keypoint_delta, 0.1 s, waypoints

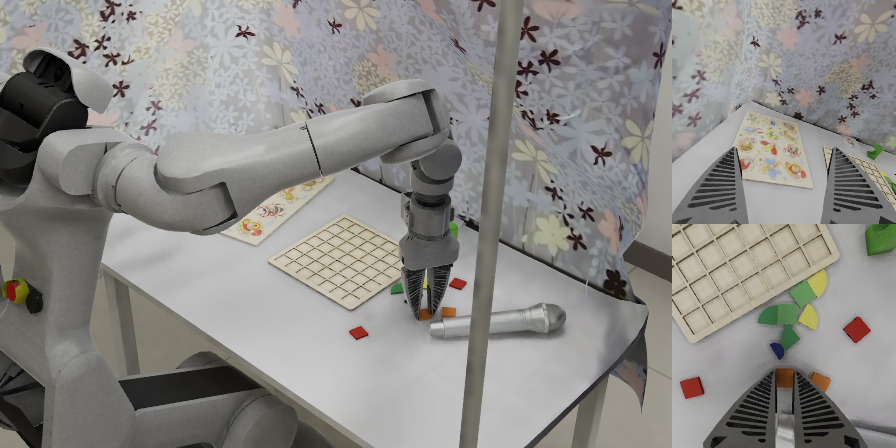R 159 1219 1509, 0 100 0, 96 0 29, 22. L -314 1064 1728, 62 36 70, 78 -31 -54, 119. Camera 1235, 0 57 82, 100 0 0

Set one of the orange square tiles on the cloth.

R490440500506500502494500498
